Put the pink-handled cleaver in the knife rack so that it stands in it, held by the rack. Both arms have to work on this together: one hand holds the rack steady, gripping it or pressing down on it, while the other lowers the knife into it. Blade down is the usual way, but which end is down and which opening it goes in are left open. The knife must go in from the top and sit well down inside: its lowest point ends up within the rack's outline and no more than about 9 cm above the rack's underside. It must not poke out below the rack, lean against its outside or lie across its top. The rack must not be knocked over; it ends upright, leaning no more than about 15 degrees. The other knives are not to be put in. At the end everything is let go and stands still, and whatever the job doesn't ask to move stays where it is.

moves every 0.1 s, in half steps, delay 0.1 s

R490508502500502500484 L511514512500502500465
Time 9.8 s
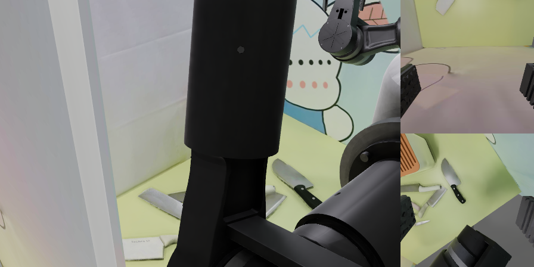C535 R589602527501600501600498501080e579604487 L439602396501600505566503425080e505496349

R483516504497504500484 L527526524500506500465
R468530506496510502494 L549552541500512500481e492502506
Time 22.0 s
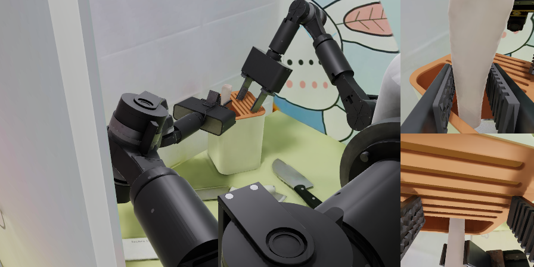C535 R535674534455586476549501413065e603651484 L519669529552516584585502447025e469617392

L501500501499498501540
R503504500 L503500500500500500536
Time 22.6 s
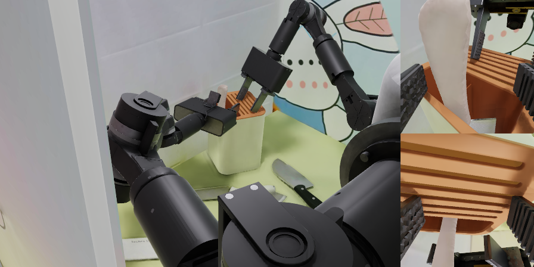C535 R535674534455586476549501413065e603651484 L520669529552517584585503447069e469617392

R501504501
R501504499
R503504500
R503504500 L497488492497502500500
L491478484496504502500
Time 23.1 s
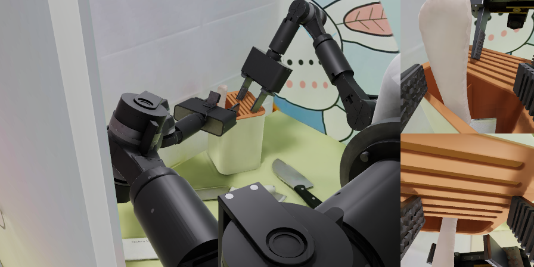C535 R535674534455586476549501413065e603651484 L521669528553518583584502446069e468615392

R503486500 L482454476489510506500
R504470501500498497500 L477436469484516509500
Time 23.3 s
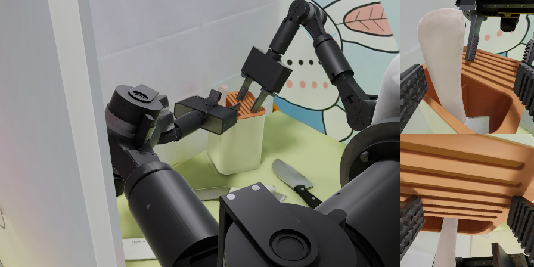C535 R535674534456586476549501413065e603651485 L519666525555522580582500443069e465607392

R512442508506500490500 L473420473487516512500
R518416513510500485500 L474420475488512511500
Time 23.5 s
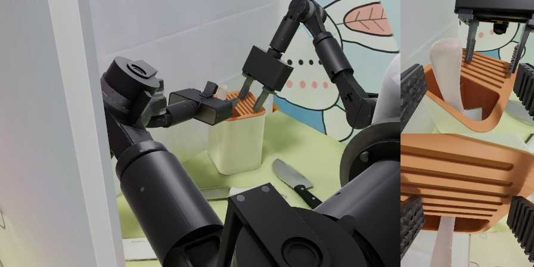C535 R537670534459588476550499413065e602648487 L517658522559528575579499438069e462594393

R515430516508500491500 L483438483493508507500
R514452515505500494500 L488456489498504506500
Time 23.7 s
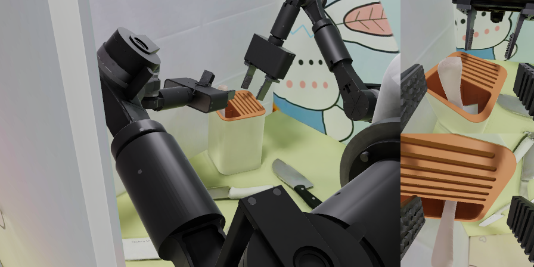C535 R538661536463590479550501413065e601645489 L515650520561532573577500436069e461585392

R509476508 L494478495
R502494504 L497494500
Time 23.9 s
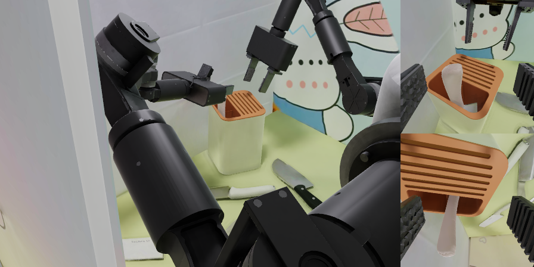C535 R540659537465591480550500413065e600643491 L515649519561534572576500435069e461582392

hold
hold
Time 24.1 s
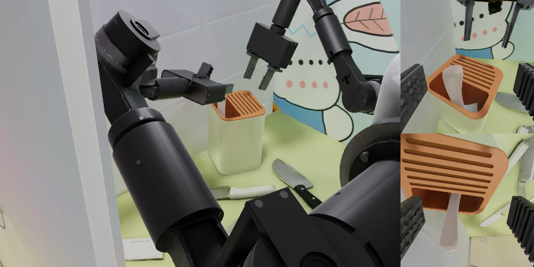C535 R540658537465591480550501413065e600642491 L514648519561534572576500435069e461581392

hold
hold
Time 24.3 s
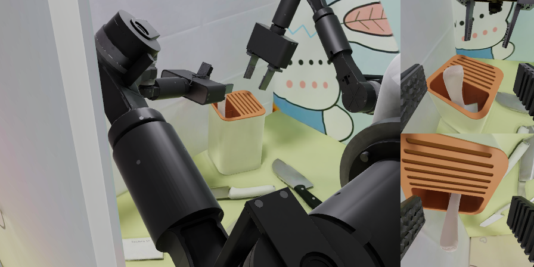C535 R540658537465591480550501413065e600642491 L514648519561534572576500435069e461581392

hold
hold
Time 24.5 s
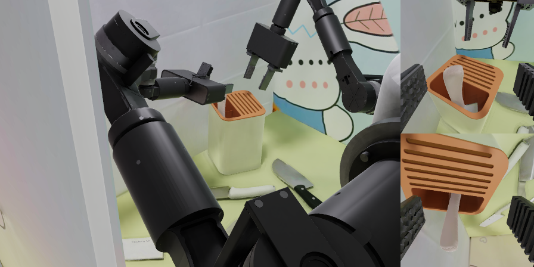C535 R540658537465591480550501413065e600642491 L514648519561534572576500435069e461581392

hold
hold
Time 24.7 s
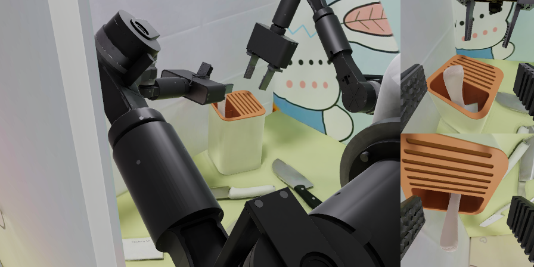C535 R540658537465591480550501413065e600642491 L514648519561534572576500435069e461581392

hold
hold
